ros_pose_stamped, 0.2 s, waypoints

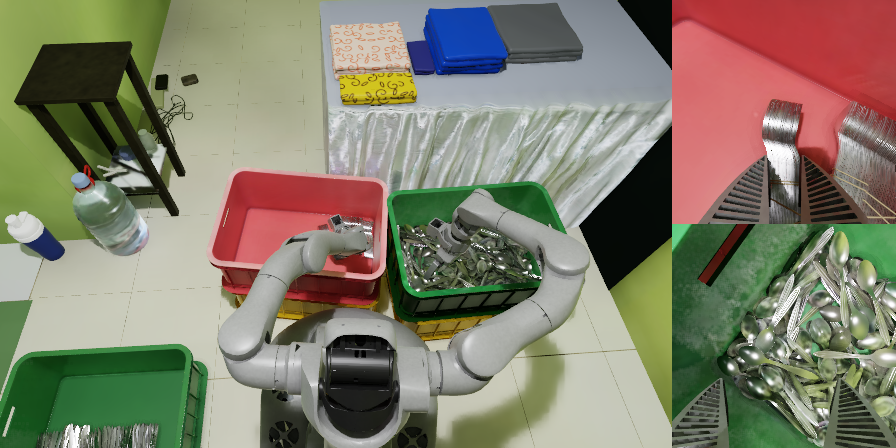R 464 -303 190, 3 4 -100, 70 -72 -1, 119. L 642 81 40, 46 28 -84, 51 -86 -1, 33. Camera -197 41 1481, 54 1 -84, 3 -100 1
right_pose: {position: {x: 0.4638, y: -0.3029, z: 0.1902}, orientation: {x: -0.927, y: -0.375, z: -0.023, w: 0.012}}
right_gripper: {position: 0.1190}
left_pose: {position: {x: 0.6423, y: 0.0809, z: 0.0398}, orientation: {x: -0.926, y: -0.251, z: -0.270, w: 0.077}}
left_gripper: {position: 0.0333}

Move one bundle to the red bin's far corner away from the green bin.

right_pose: {position: {x: 0.4634, y: -0.3024, z: 0.1903}, orientation: {x: -0.927, y: -0.374, z: -0.024, w: 0.012}}
left_pose: {position: {x: 0.6452, y: 0.0819, z: 0.0423}, orientation: {x: -0.925, y: -0.257, z: -0.269, w: 0.077}}
left_gripper: {position: 0.0000}
